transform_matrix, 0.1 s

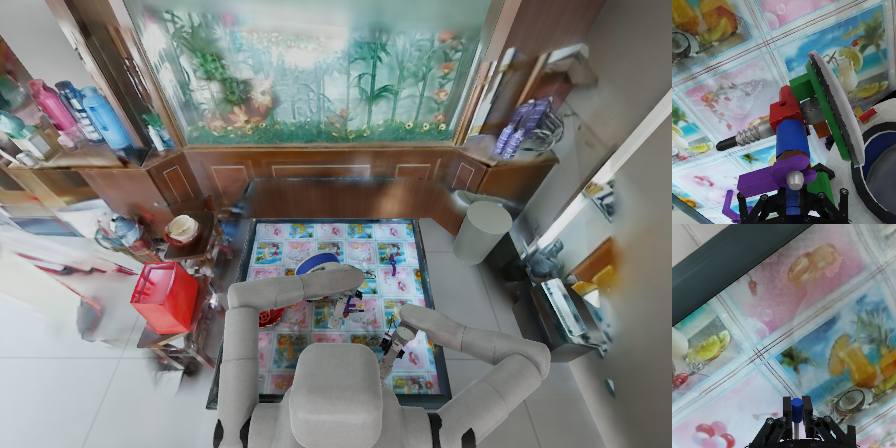R 285 -184 44, -7 15 -99, 54 84 9, 10. L 477 -44 137, 26 -9 -96, 35 94 0, 11. Camera -72 14 1237, 64 0 -77, 2 -100 1
right matrix: -0.838 0.541 -0.071 0.285 0.527 0.837 0.149 -0.184 0.141 0.087 -0.986 0.044; gripper: 0.010
left matrix: -0.900 0.346 0.263 0.477 0.334 0.938 -0.093 -0.044 -0.279 0.004 -0.960 0.137; gripper: 0.011

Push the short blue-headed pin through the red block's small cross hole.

right matrix: -0.883 0.468 -0.017 0.296 0.439 0.839 0.323 -0.161 0.166 0.278 -0.946 0.056; gripper: 0.000
left matrix: -0.900 0.347 0.263 0.477 0.335 0.938 -0.093 -0.044 -0.278 0.004 -0.960 0.137; gripper: 0.000
